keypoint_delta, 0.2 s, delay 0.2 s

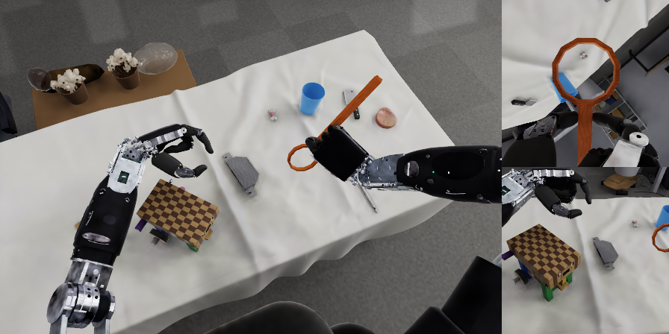R 151 594 359, -25 52 82, -82 -57 11, 15, tips 27 23 142, 16 60 140, 2 26 75, -14 30 76, -32 34 79. L -83 570 304, 92 29 -26, 37 -39 85, 25, tips -16 24 140, -5 73 136, 6 33 70, 22 35 69, 39 39 70. Camera 764, 1 89 45, 100 -1 0

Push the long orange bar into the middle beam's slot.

R473522481431447507453473485t500500500i500500500 L500499500502498506497503495t500500500i500499500r500500500
